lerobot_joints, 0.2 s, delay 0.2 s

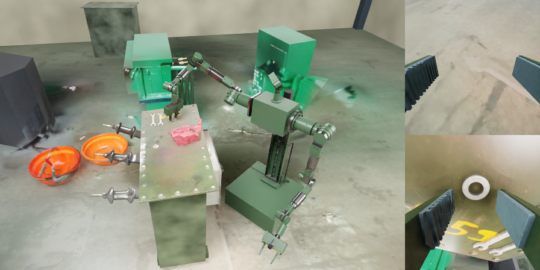R joints 51 42 -59 -84 111 87 -71, 482 -635 10, -7 -23 -97, 100 -4 -6, 46. L joints -87 -91 96 -71 19 19 -18, 641 407 -550, 75 1 -66, -2 -100 -4, 86. Torso joints 565. Base. Head -43 36. Camera 1683 813 1218, -59 -55 -59, -69 73 0
{"right_j1.pos": 51.2, "right_j2.pos": 41.8, "right_j3.pos": -58.8, "right_j4.pos": -83.8, "right_j5.pos": 111.5, "right_j6.pos": 87.4, "right_j7.pos": -71.1, "right_grip.pos": 53, "left_j1.pos": -86.7, "left_j2.pos": -91.4, "left_j3.pos": 95.9, "left_j4.pos": -70.6, "left_j5.pos": 18.9, "left_j6.pos": 19.5, "left_j7.pos": -18.2, "left_grip.pos": 100, "t1.pos": 565.0, "forward.pos": 0.0, "left.pos": 0.0, "turn_left.pos": 0.0, "pan.pos": -43.1, "tilt.pos": 35.5}

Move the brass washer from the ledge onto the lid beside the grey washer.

{"right_j1.pos": 52.4, "right_j2.pos": 42.3, "right_j3.pos": -58.4, "right_j4.pos": -82.7, "right_j5.pos": 112.3, "right_j6.pos": 89.2, "right_j7.pos": -72.0, "right_grip.pos": 54, "left_j1.pos": -86.7, "left_j2.pos": -91.4, "left_j3.pos": 95.9, "left_j4.pos": -70.6, "left_j5.pos": 18.9, "left_j6.pos": 19.5, "left_j7.pos": -18.2, "left_grip.pos": 100, "t1.pos": 565.0, "forward.pos": 0.0, "left.pos": 0.0, "turn_left.pos": 0.0, "pan.pos": -43.0, "tilt.pos": 35.5}
